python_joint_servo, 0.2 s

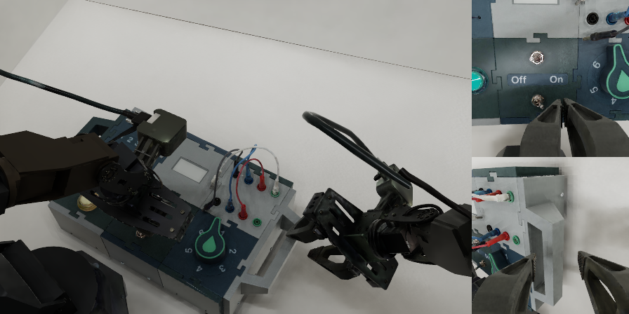R joints 41 19 32 71 29 -19, 252 66 95, 0 64 -77, -1 -77 -64, 41. L joints -15 -40 70 1 47 -16, 157 256 134, 22 -5 -97, -1 -100 5, 0. Camera -84 -16 795, 49 28 -83, 50 -86 0
right.servo_j([0.722, 0.329, 0.567, 1.232, 0.506, -0.332])
right.gripper.move(0.041)
left.servo_j([-0.260, -0.704, 1.218, 0.013, 0.812, -0.286])
left.gripper.move(0.000)

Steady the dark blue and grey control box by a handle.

right.servo_j([0.756, 0.386, 0.517, 1.281, 0.498, -0.402])
right.gripper.move(0.040)
